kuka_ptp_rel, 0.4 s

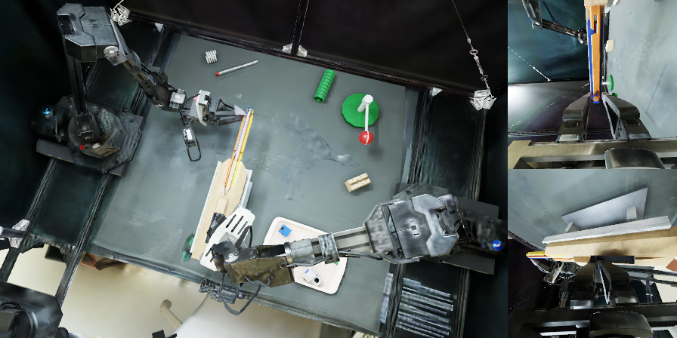R joints 27 33 -23 -32 74 -125, -146 64 139, 40 34 -85, -89 37 -28, 0. L joints 39 24 60 38 -85 88, 137 85 122, 1 -100 -1, 2 1 -100, 20. Camera -204 -40 936, 24 7 -97, 26 -97 0

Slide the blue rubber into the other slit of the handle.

L: PTP_REL {A1 -1.20, A2 -0.26, A3 0.70, A4 -1.24, A5 -0.28, A6 0.38}
L: GRIP(0.0)
